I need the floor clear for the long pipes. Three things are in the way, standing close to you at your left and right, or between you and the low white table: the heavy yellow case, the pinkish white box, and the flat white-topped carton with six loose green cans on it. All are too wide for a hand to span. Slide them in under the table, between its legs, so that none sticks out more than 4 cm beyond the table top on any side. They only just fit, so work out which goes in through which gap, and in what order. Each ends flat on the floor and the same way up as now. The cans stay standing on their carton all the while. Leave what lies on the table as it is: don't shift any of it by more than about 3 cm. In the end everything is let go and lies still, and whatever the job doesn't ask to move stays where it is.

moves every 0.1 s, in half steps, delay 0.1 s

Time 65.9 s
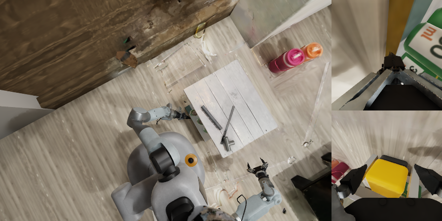C588 R672824170507584553420537453093e590754083 L558868249579559483560431540000e457744247

L521486528504496495500
L521486528504496495500
L521486528502496494500
L521486528502496494500
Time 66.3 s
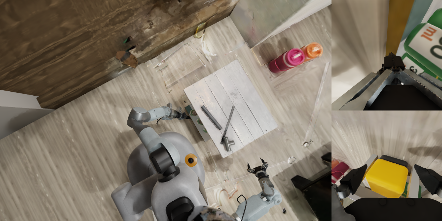C588 R672824170507584553420537453093e590754083 L558868249579559483560431540000e457744247

L521486528504496495500
L521486528504496495500
L521486528504496495500
L521486528503496497500
L521486528503496497500
L521486528504496495500
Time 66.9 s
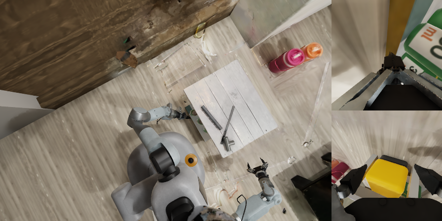C588 R672824170507584553420537453093e590754083 L558868249579559483560431540000e457744247

L521486528504496495500
L521486528504496495500
L491478527504496495514
L463470527504496495506
L450474521501496498505
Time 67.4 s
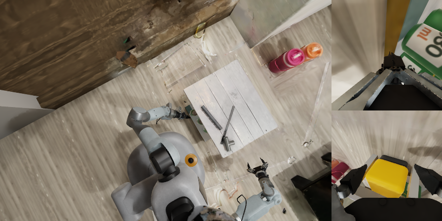C588 R672824170507584553420537453093e590754083 L557866251580558484559429540004e455742248

L442466512500498500517
L439448512500500500519
L440440523500500500539
L451436522498500499528
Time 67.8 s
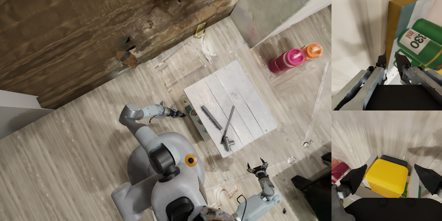C588 R672824170507584553420537453093e590754083 L544858255580558486558429540023e447732252

L452436518498500499540
L451436519500500500529
L451438517500500500540
L451438519500502500530
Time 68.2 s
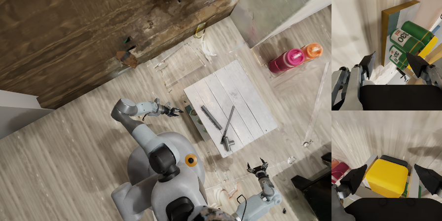C588 R672824170507584553420537453093e590754083 L534846259580558486558429540068e442718258

L471464510500502500519
L492488504500500500507
L504496498
hold
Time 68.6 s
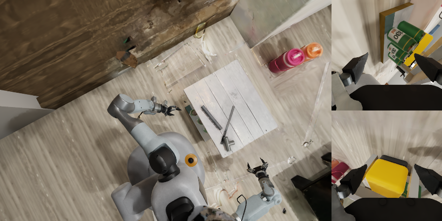C588 R672824170507584553420537453093e590754083 L528840260580558485558429540092e441710262

L502498504
L502500504
hold
hold
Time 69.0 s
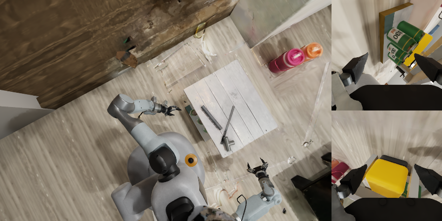C588 R672824170507584553420537453093e590754083 L529839260580558485558429540092e441710262

hold
hold
hold
hold
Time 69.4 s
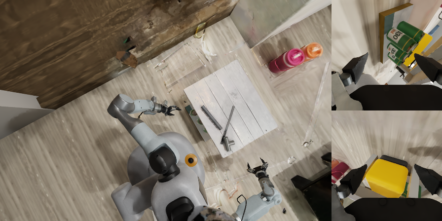C588 R672824170507584553420537453093e590754083 L529839260580558486558429540092e441710262

hold
hold
hold
hold
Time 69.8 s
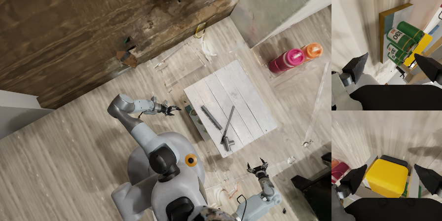C588 R672824170507584553420537453093e590754083 L529839260580558486558429540092e441710262

done
